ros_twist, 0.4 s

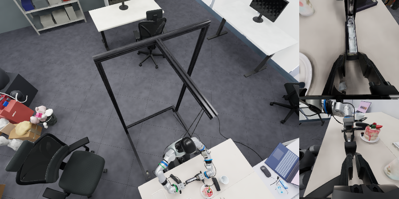R 281 -124 111, 14 90 -42, 99 -16 -1, 8. L 297 28 12, -12 -75 -66, -99 15 1, 31. Camera 138 -433 1800, -44 23 -87, 47 88 0

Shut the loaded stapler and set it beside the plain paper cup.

right_twist: {linear: {x: 0.019, y: 0.113, z: 0.013}, angular: {x: -0.15, y: 0.03, z: 0.00}}
right_gripper: {position: 0.008}
left_twist: {linear: {x: 0.000, y: 0.000, z: 0.000}, angular: {x: 0.00, y: 0.00, z: 0.00}}
left_gripper: {position: 0.018}
